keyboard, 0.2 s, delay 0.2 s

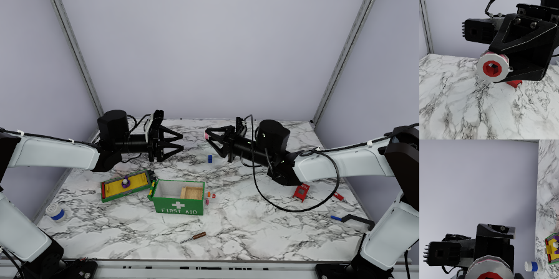R 6 391 482, -87 0 50, 4 100 7, 32. L -88 416 477, 98 8 16, 17 -2 -99, 56. Camera 643, 1 65 76, 100 -1 0

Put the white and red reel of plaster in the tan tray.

R> x32 L> d4 r1 w3 i1 e1 l1
